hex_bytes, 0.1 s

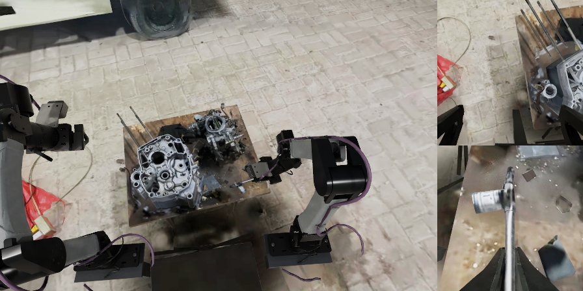R 138 850 371, -64 76 -8, -32 -18 93, 9. L -421 569 361, -4 89 46, 100 0 8, 90. Camera 872, 0 85 52, 100 0 0

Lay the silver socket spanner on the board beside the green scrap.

7F27FC81780580D811FFF800800800800800800000
